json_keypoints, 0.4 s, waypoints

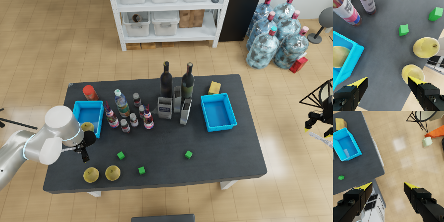R 428 -635 406, 0 0 -100, -34 -94 0, 69. L 486 393 125, -1 1 -100, -89 -46 0, 84. Camera 95 -17 1204, 50 -2 -87, -4 -100 0
{"right": {"points": [428.7, -635.3, 525.7, 443.6, -592.8, 405.9, 413.2, -676.8, 405.6]}, "left": {"points": [486.6, 392.5, 245.2, 439.5, 369.4, 125.4, 531.8, 417.2, 125.0]}}

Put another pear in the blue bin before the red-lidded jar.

{"right": {"points": [428.9, -635.5, 525.9, 444.0, -592.9, 406.1, 413.4, -677.1, 405.8]}, "left": {"points": [388.2, 370.1, 246.1, 336.2, 361.1, 126.3, 439.0, 379.9, 125.9]}}
